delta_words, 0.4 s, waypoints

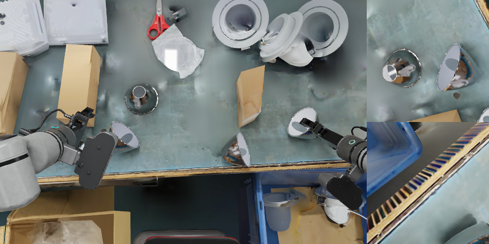R 333 818 211, -18 84 51, -77 -44 46, 55. L -215 714 184, 1 92 39, -40 36 -84, 64. Camera 864, 1 96 27, 100 -1 0

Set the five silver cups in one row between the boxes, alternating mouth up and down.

R left 19 up 52 away 7 tipaway 3 ccw 6 tipright 5 close 3 L left 59 down 20 near 32 tipnear 1 cw 14 tipright 2 open 1
